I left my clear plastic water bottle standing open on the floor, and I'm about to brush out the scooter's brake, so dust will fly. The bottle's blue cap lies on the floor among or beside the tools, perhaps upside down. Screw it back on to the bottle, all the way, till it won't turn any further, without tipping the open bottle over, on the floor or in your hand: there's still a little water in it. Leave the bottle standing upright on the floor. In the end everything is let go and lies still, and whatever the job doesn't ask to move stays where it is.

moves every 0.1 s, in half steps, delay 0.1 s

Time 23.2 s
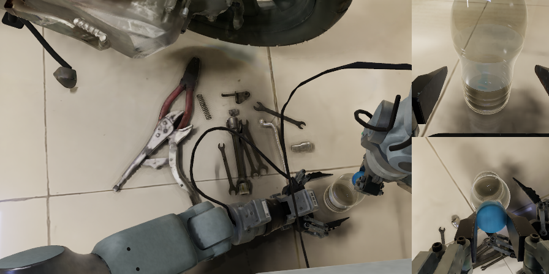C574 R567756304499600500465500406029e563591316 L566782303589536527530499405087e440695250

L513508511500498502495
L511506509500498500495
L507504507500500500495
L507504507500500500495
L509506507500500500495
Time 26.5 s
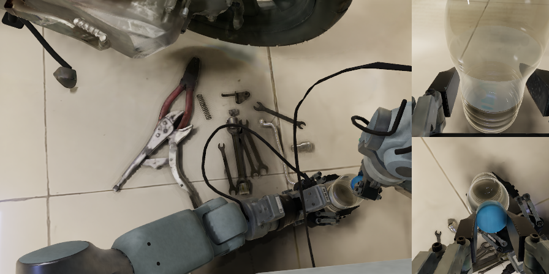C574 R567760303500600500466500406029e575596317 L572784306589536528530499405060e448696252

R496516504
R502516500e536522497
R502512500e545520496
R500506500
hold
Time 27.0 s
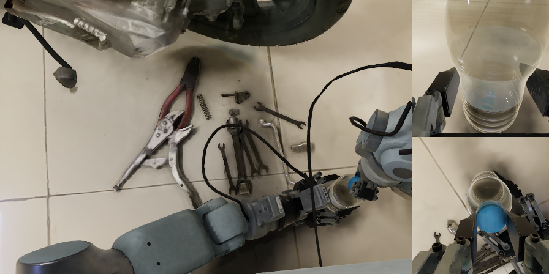C574 R567763303499600500465500406029e585600316 L572784306589536528530499405061e448696252

hold
hold
R502502500500520500490
R502502500500540500490
R500502500500552500490
R500502500500556500490
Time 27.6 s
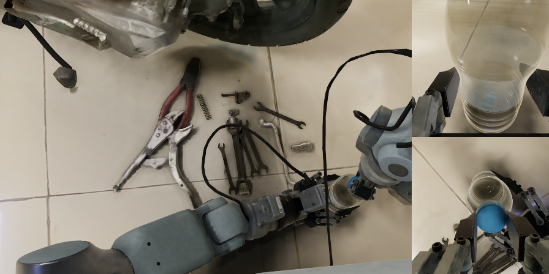C574 R567763303499600501448500415029e589601315 L572784306589536528530499405061e448696252

R500500500500560500490
R500500500498564500490
R500502500498570500490e570526474
R500502502500574500490e575532470
R500502500502586500490
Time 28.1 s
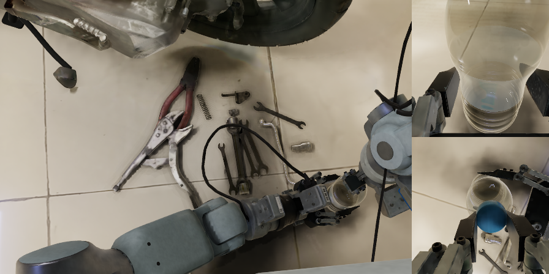C574 R567763303500600500412500452029e602605312 L572784306589536528530499405061e448696252

R500502500500596500490
R500500498500602500490
R500502500500604500490
R500502498500604500490e573554444
R498502498500604502490e572558438 L500500500500500500508
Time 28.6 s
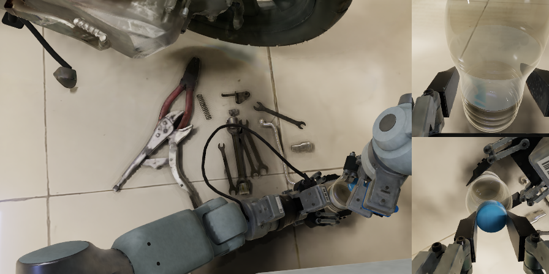C574 R567763303501600500411501545030e620615301 L572784306589536528530499405062e448696252

R500502498500606502490
R498500498500604502490
R498502498500558500490
R498502498500516500490
hold
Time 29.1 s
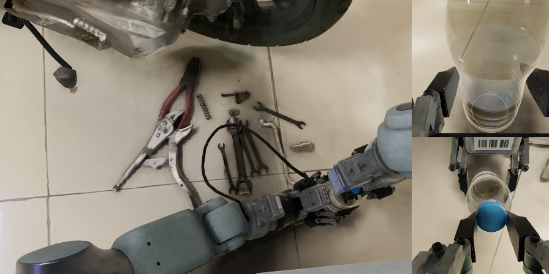C574 R567763303500600500465500594029e632626290 L571784306589536528530499405062e448696252

hold
hold
R498500498500500500523 L500500500500500500534
R498500498500500500523 L500500500500500500534
R498500498500500500521 L500500500500500500526
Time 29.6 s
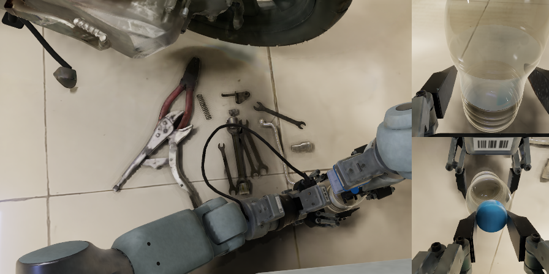C574 R567763303500600500465500594037e632626290 L571784306589536528530499405078e448696252

R500500500500500500507 L500500500500500500509
hold
hold
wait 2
R498500500499504506500 L490496497
R498500500501508510500 L480490494
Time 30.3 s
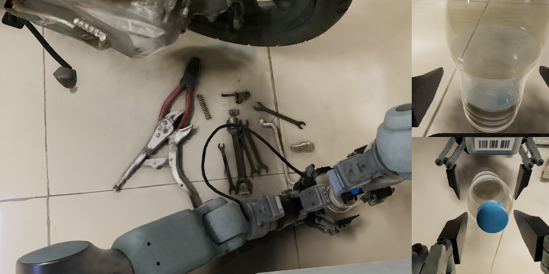C574 R567763303500600500465500594051e632626288 L571784306589536528530499405096e446695252

R502500500502518518500 L459482488
R498498500502524526500 L447472481
R502500498502526528500 L444468479
R502500502502526528500 L448462477
R504500502502526528500 L460450481
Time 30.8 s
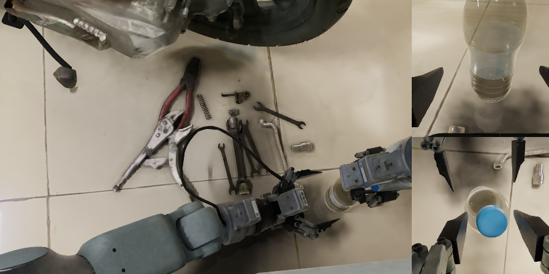C574 R565763303479598503482493598051e641626277 L559779303589536528530499405096e433693249

R506500503502528528500 L467442483
R506502501502526526500 L479432486
R508504501502524524500 L485434493
R508502503501516516500 L490450499e469488483
R510502501501514512500 L492458499500500498505e477492482
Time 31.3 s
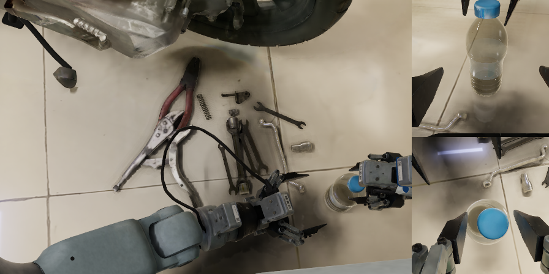C574 R564762303459590511504490599051e647626266 L552768299589537528530499405096e419687246

R504500504501514514500 L490464497500500498505
R506502499501512512500 L490468497
R508502503501510508500 L494474497
R506502501499508506500 L496478498
R506502503500504504500 L496486502
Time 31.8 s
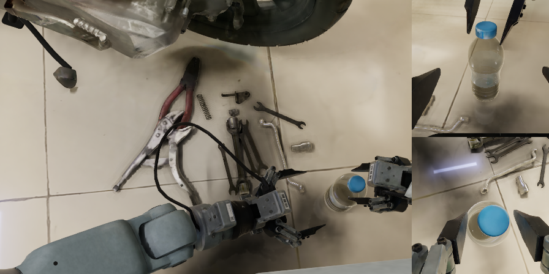C574 R564762303450585516516491598051e648626262 L550759298589536527530499404100e414685244

R504502502501508508500 L496488504
R504500502501512512500 L494488503
R508502499501514514500 L494484503
R508502501501514512500 L494484503
R508504499500518518500 L498490504
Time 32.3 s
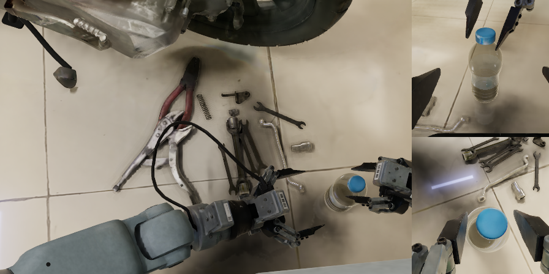C574 R564762304444580521524492597051e648627261 L549757298589536527530499404100e412683243

R504502498502522526500 L498496504
R510508497500526526500
R508508495500526526500
R506506495500518520500
R507508493499512512500
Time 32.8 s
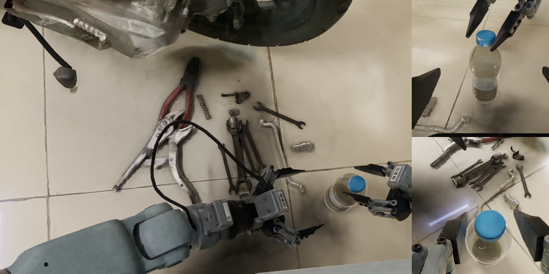C574 R564761305433565535544498590051e648630260 L548756298589535527530499404100e411683243

R504506498499506506500e501512490
R502504498e503508490
R504500502
R506500501
R506500501
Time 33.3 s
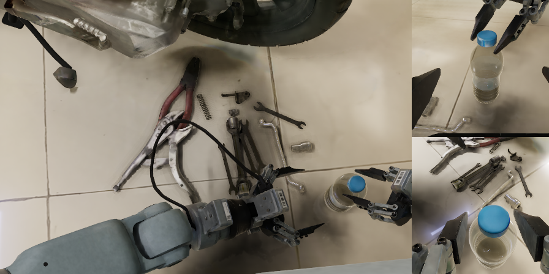C574 R564762304431561538549501587051e648633260 L548755298589535528530499405100e411683243

R504500500
hold
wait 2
R502500500500500498460
R502502500500500498460
R498498500502500500460
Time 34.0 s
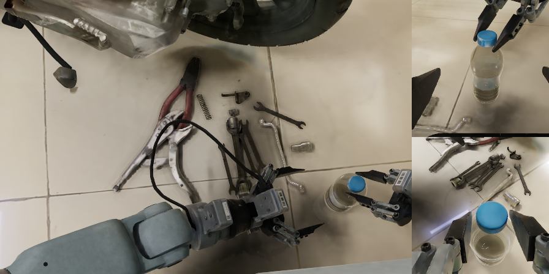C574 R565762304431562538549501587042e648633259 L548755298589535528530499405100e411683243

R496498500502500502471
R496500500500500500471
R498502500500500500471
R498490502
R500482502
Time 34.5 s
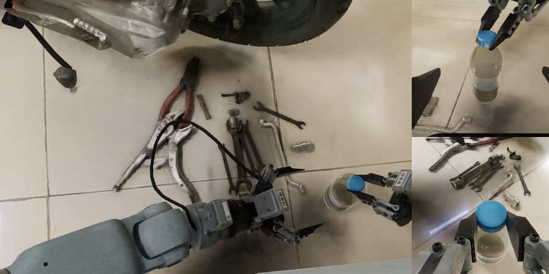C574 R565762304431562538549500587029e648633259 L548755298589535528530499405100e411683243

R501474516500504500490
R501468532500510500490
R499476558502516500490
R500488572502520500490
R498496570502518500490
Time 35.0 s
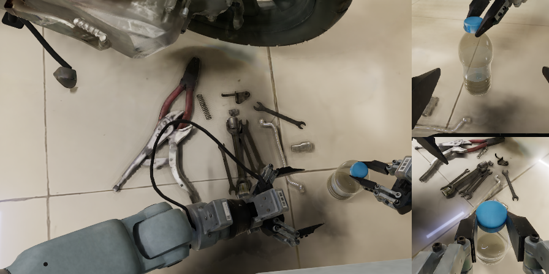C574 R565757311435562544556501583029e649630257 L548755298589535528530499405100e411683243

R498498570502518500490
R502500574500522500490e493520507
R502498572500520500490e494520505
R500498570502520500490
R502502572502522500490
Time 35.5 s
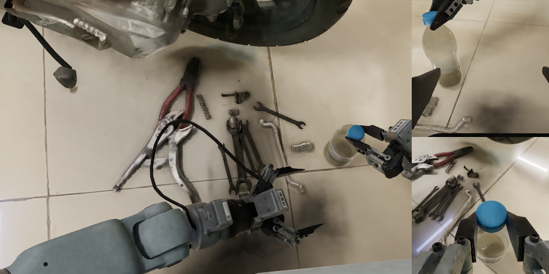C574 R565757329444562555570501571029e647634261 L548755298589535528530499405100e411683243

R500500568500520500490
R502500570500518500490
R503498579502520500490
R504498575502520498490
R502498572502520498490e485528513
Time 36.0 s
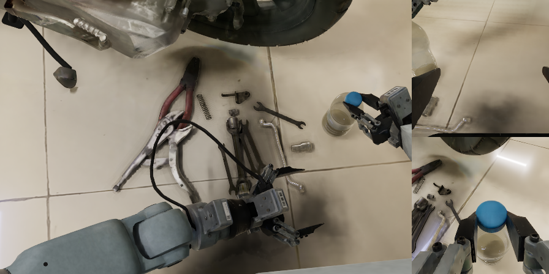C574 R566758346455562564582501557029e644639266 L548755298589535528530499405100e411683243

R502500574502520500490e483532513
R500500570502518500490
R501504556500512500490
R500504546500506500490
R502502542502504500490
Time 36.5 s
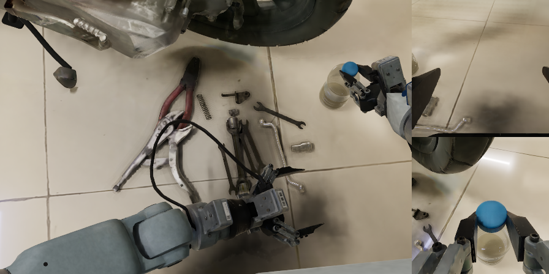C574 R565759361464562569589501546029e640645270 L548755298589535528530499405100e411683243

R503502534
R502502522500504498490
R502504518
R499506516
R501508516
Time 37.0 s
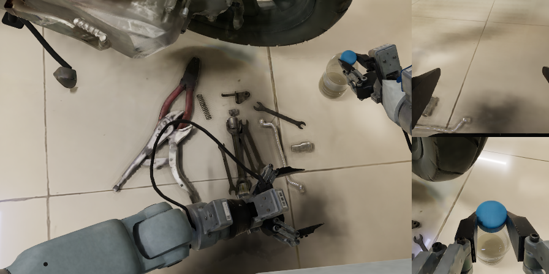C574 R565760367466562570590501543029e637647273 L548755298589535528530499405100e411683243

R503508516
R501506512
R501506506
R502508504
R502506502
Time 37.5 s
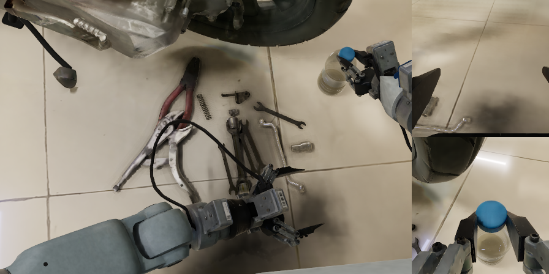C574 R565761369466562570590500543029e636648274 L548755298589535528530499405100e411683243

hold
hold
hold
R502500502502500500527
R500500500502500500527
R500502500500500500524
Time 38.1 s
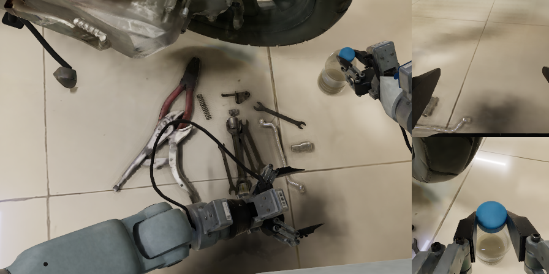C574 R565762370466562571590500543039e635649274 L548755298589535528530499405100e411683243

R498502500500500500509
R500500500
hold
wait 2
R505494492
R507486485
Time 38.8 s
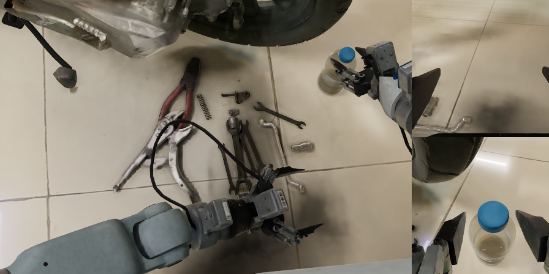C574 R565762370466562571590500543055e635649275 L548755298589535528530499405100e411683243

R517472463
R523462446
R523466442498498500511
R514474451498498502511
R509482461500500502508
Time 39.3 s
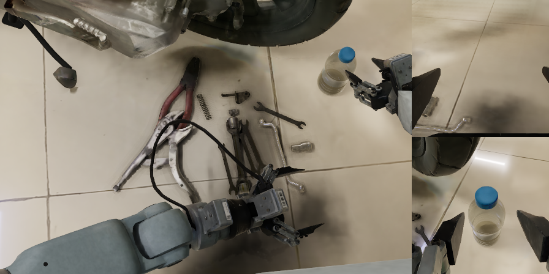C574 R571756361466562571590500543058e642642268 L548755298589535528530499405100e411683243

R509486469
R506490472
R506492482
R503492486
R503494484
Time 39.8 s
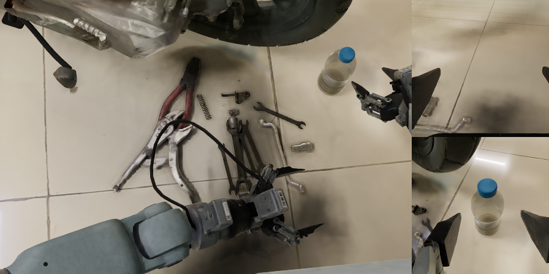C574 R573752354466562571590500543065e645638263 L548755298589535528530499405100e411683243

R505494484
R505496484
R505494484
R503496488
R501498494
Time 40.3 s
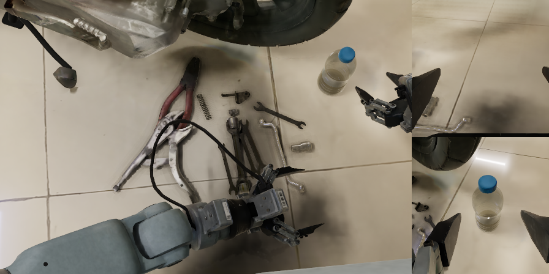C574 R574751351466562571590501543065e646636261 L548755298589535528530499405100e411683243

hold
Re503504490
Re503504490
hold
hold
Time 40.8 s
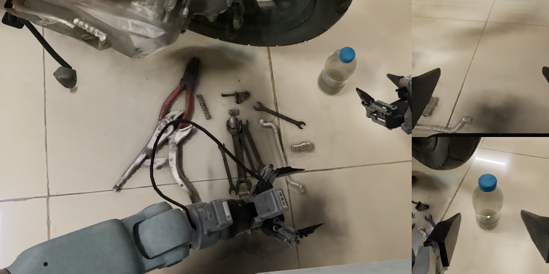C574 R574751350466562571590501543065e647636260 L548755298589535528530499405100e411683243

hold
hold
hold
hold
hold
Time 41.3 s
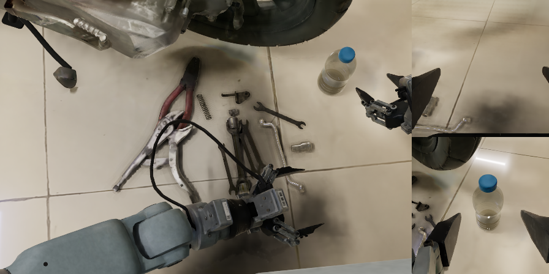C574 R574751350466562571590501543065e647636260 L548755298589535528530499405100e411683243

hold
hold
hold
hold
hold
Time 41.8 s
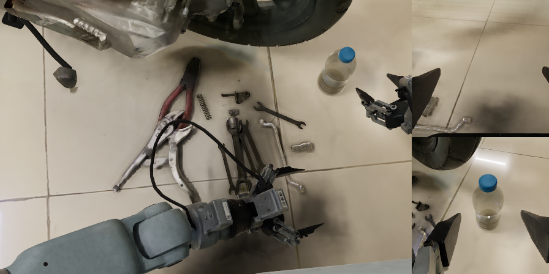C574 R574751350466562571590501543065e647636260 L548755299589535528530499405100e411683243

hold
hold
hold
hold
hold
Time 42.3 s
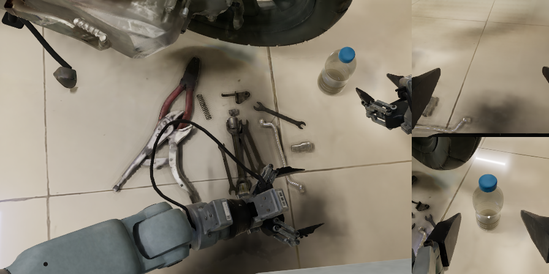C574 R574751350466562571590501543065e647636260 L548755299589535528530499405100e411683243

done
